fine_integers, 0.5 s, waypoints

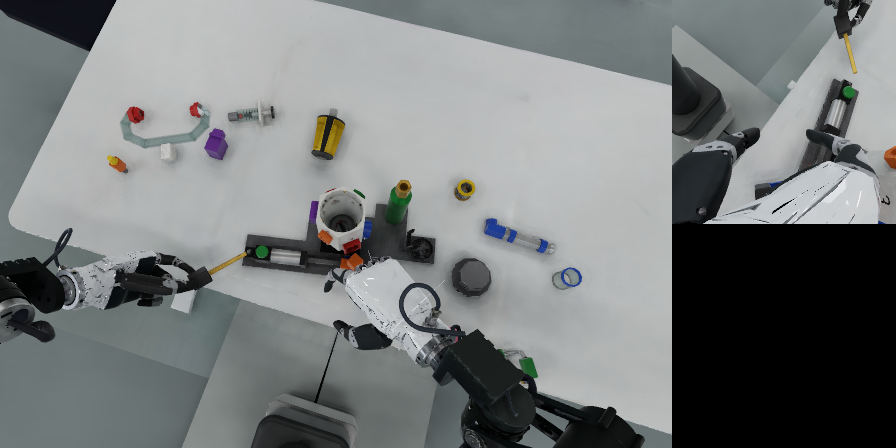R 295 18 123, -25 58 -78, 77 61 21, 40, tips 0 98 197, -1 168 206, -11 117 143, -31 122 144, -48 129 144. L 262 228 76, 35 -90 -27, 46 42 -78, 22, tips 26 104 197, 28 158 206, 31 119 145, 50 121 142, 66 128 140. Camera 241 -21 760, 25 12 -96, 36 -93 -2
29533,1836,12289,-10397,-23528,-6248,4048,-35,9758,19680,-118,16782,20584,-1098,11706,14323,-3052,12178,14419,-4800,12942,14445,26218,22830,7558,2590,21103,-14186,2248,2631,10434,19728,2812,15848,20582,3118,11904,14549,4953,12117,14217,6617,12816,13968

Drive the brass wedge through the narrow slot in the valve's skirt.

27537,7031,10780,-9061,-24418,-7247,3753,-35,9756,19680,-118,16784,20584,-1098,11706,14322,-3051,12179,14417,-4799,12942,14445,27021,12293,7819,2237,19703,-17955,0,2630,10425,19730,2812,15851,20583,3117,11904,14548,4947,12119,14202,6617,12816,13968
